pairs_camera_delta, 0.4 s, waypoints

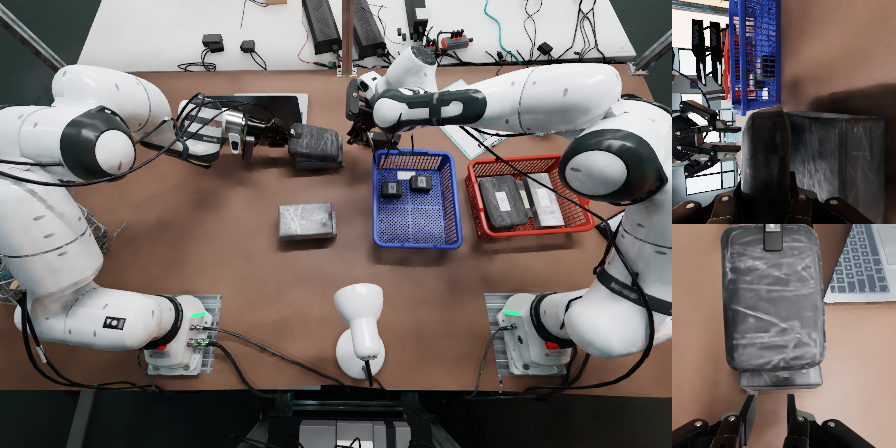R 50 -289 955, -44 28 85, 4 -94 33, 30. L -134 -289 969, 95 14 29, -32 30 90, 35. Camera 933, -2 -32 -95

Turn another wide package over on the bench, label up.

R: position x=-1 y=-1 z=+1 rotation rx=+0.1 ry=+0.0 rz=+0.1 grip=+1 | L: position x=-16 y=-21 z=-67 rotation rx=+0.0 ry=+0.0 rz=+0.3 grip=-35
